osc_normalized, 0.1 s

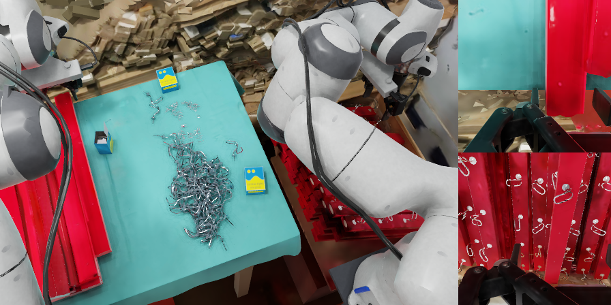R 449 -554 -93, -15 17 -97, 99 6 -14, 88. L 695 237 21, -11 1 -99, 1 100 1, 60. Camera -55 69 987, 43 -16 -89, -35 -94 0

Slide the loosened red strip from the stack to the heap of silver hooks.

[0.000, 0.000, 0.000, 0.000, 0.000, 0.000, -1.00, 0.003, 0.000, 0.001, 0.000, 0.000, 0.000, 0.53]
